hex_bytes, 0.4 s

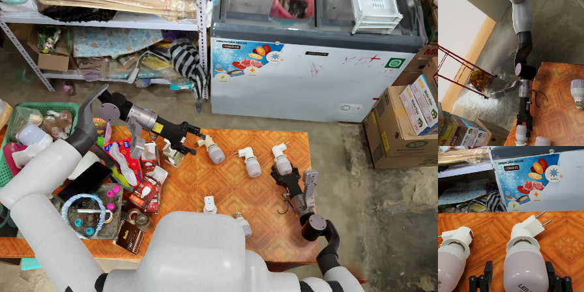R 241 1209 488, -28 24 93, 95 23 22, 65. L -65 925 452, 87 41 -26, -49 75 -45, 54. Camera 1240, 0 90 43, 100 0 0

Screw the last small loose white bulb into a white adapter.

8AA7D677380080080010E8008008008008008003A9
